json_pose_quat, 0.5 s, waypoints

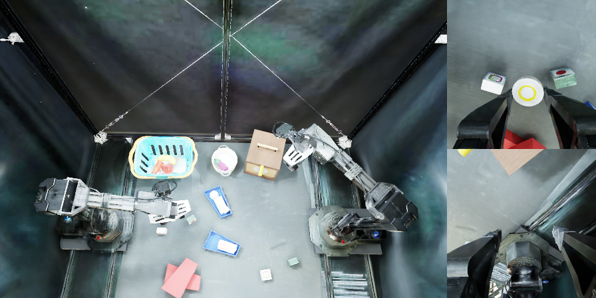R 208 -282 253, -2 -3 -100, 67 -75 1, 61. L 28 193 101, 14 5 -99, 34 -94 0, 37. Camera -222 7 1252, 43 -1 -90, 1 -100 2
{"right": {"position": [0.208, -0.282, 0.253], "rotation": [0.009, 0.934, 0.356, -0.017], "gripper": 0.061}, "left": {"position": [0.028, 0.193, 0.101], "rotation": [0.011, -0.982, -0.173, -0.076], "gripper": 0.037}}

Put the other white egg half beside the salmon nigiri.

{"right": {"position": [0.208, -0.282, 0.252], "gripper": 0.062}, "left": {"position": [-0.055, 0.038, 0.114], "rotation": [0.021, -0.953, -0.294, -0.064], "gripper": 0.030}}
